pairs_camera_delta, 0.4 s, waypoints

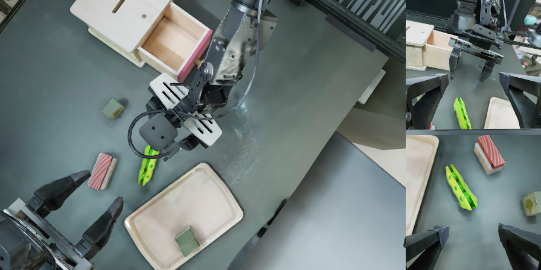R -73 -8 673, -48 40 78, -69 -73 -4, 61. L -158 84 516, 62 -70 34, 78 57 -26, 61. Camera 727, -1 -8 -100

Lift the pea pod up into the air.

R: position x=+12 y=-7 z=-59 rotation rx=-5.8 ry=-5.3 rz=-8.4 | L: position x=+11 y=-6 z=+18 rotation rx=-10.9 ry=-7.7 rz=-1.0 grip=-6
